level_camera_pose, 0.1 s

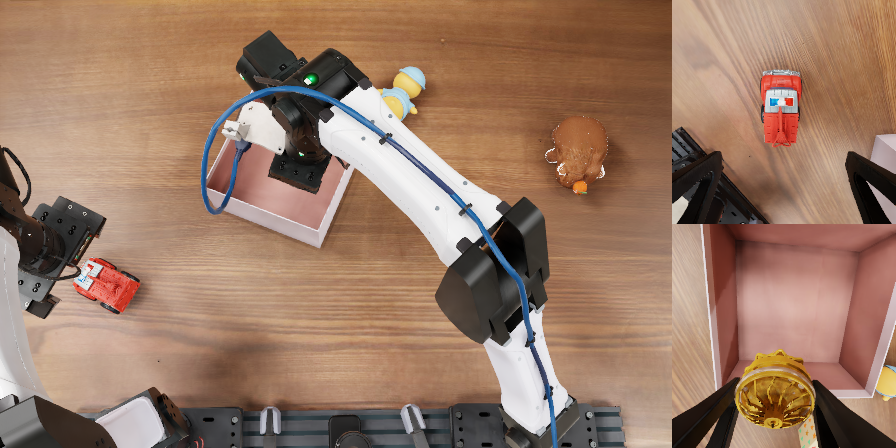R -40 732 324, -11 99 11, 33 -7 94, 51. L -337 728 181, -3 100 6, 43 -4 90, 92. Camera 884, 1 95 31, 100 -1 0
R490683331489599511533493594051 L416682295497600506543496590092

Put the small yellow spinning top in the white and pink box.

R491682334488598513538492592010 L416682295497600506543496590090
